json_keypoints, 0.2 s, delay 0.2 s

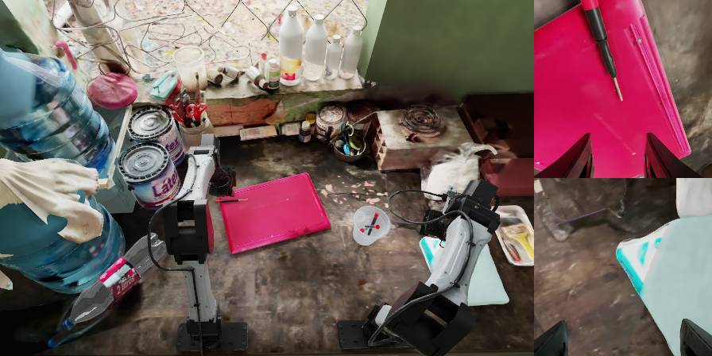R 229 -414 203, 29 -23 -93, -42 -90 9, 69. L 438 188 115, 15 -28 -95, 96 -17 20, 35. Camera -115 49 984, 57 2 -82, -1 -100 -3
{"right": {"points": [193.6, -386.2, 314.0, 247.5, -373.7, 198.5, 209.6, -454.3, 206.7]}, "left": {"points": [419.7, 221.1, 228.9, 464.4, 183.0, 120.7, 411.0, 192.3, 109.5]}}

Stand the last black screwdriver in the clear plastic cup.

{"right": {"points": [193.7, -386.3, 313.9, 247.4, -373.6, 198.3, 209.5, -454.3, 206.5]}, "left": {"points": [436.4, 257.0, 200.1, 471.0, 218.7, 88.2, 415.1, 219.4, 84.7]}}
